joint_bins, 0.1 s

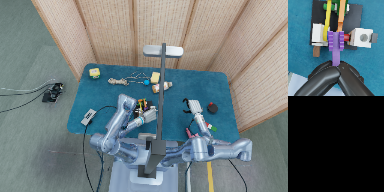R joints 7 -74 26 -107 -83 53 -16, 378 -240 189, 16 79 -59, 93 9 36, 53, tips -35 94 119, -52 134 137, -52 87 95, -55 85 65, -70 83 53. L joints -104 -107 30 -121 27 107 65, 305 21 143, 22 10 -97, 36 -93 -1, 13, tips 19 102 110, 43 110 135, 38 76 82, 48 74 63, 62 70 51. Camera -155 32 1297, 47 2 -88, 8 -100 2

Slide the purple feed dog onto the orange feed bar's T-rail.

128 129 128 127 128 128 127 157 128 128 128 128 128 128 128 128 128 128 128 128 128 128 128 143 115 131 143 138 130 144 0 128 128 128 128 128 128 128 128 128 128 128 128 128 128 128
